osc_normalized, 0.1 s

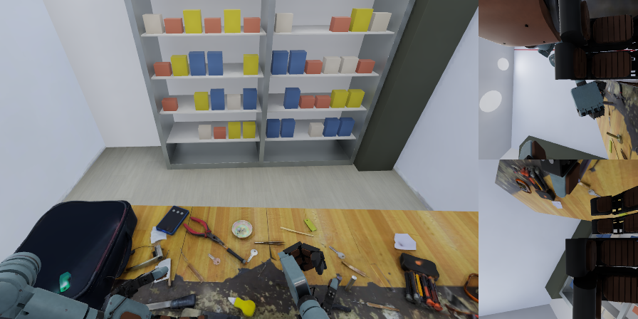R 340 -221 124, 26 -96 4, -96 -26 5, 35, tips -72 -74 107, -77 -118 114, -55 -132 113, -14 -81 61, 5 -92 52. L 249 131 188, 22 -76 61, -40 -64 -65, 146, tips -82 47 121, -117 209 88, -92 222 82, -12 82 61, 8 92 53. Base. Camera 56 2 695, 79 0 -61, -1 -100 0

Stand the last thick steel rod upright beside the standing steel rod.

[0.008, -0.004, 0.051, 0.009, -0.010, 0.028, 0.50, 0.000, 0.000, 0.000, -0.003, -0.006, 0.002, 0.000, 0.000, 0.000, 0.000, 0.000, 0.000, 0.000, 0.000, 0.000, 0.000, 0.000, 0.000, 0.000, 0.000, 0.000, -1.00, 0.000, 0.000, 0.000, 0.000, 0.000, 0.000, 0.000, 0.000, 0.000, 0.000, 0.000, 0.000, 0.000, 0.000, 0.000, 0.000, 0.000, 0.000]
